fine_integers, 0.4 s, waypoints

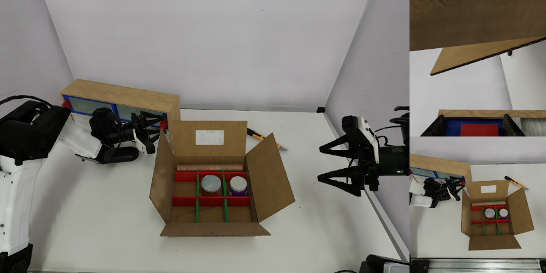R 190 -279 274, 30 85 -42, -94 33 -1, 85. L 462 128 139, 34 -94 1, 1 -1 -100, 58. Camera -183 -18 678, 74 0 -67, 2 -100 2
18995,-27866,27397,-12108,17066,7674,8519,46150,12811,13853,-3470,20237,-20437,5802

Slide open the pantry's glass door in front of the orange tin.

18994,-27862,27406,-12115,17051,7664,8602,46372,12912,13262,-3781,20365,-20341,5758
